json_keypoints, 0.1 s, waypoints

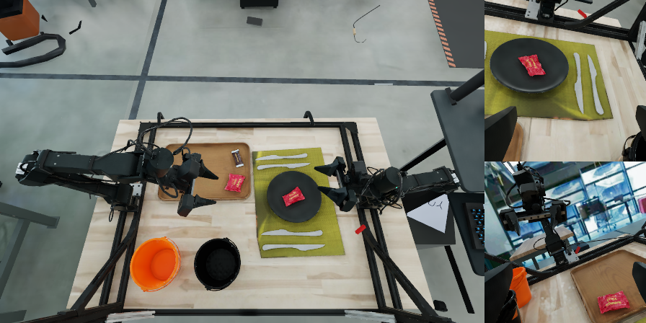R 15 -224 236, 16 98 14, 92 -10 -37, 80. L -24 102 255, -12 -87 -48, -98 2 22, 80. Camera -254 5 919, 44 1 -90, -1 -100 -2
{"right": {"points": [-4.8, -341.4, 218.8, -31.3, -219.3, 254.5, 61.0, -229.4, 217.9]}, "left": {"points": [-9.6, 206.8, 312.4, -72.8, 103.2, 265.8, 24.6, 101.5, 244.3]}}

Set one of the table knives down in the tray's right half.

{"right": {"points": [-4.8, -341.5, 219.1, -31.4, -219.3, 254.4, 60.9, -229.4, 217.9]}, "left": {"points": [-25.0, 154.0, 317.4, -88.0, 56.7, 258.6, 9.8, 56.7, 238.6]}}
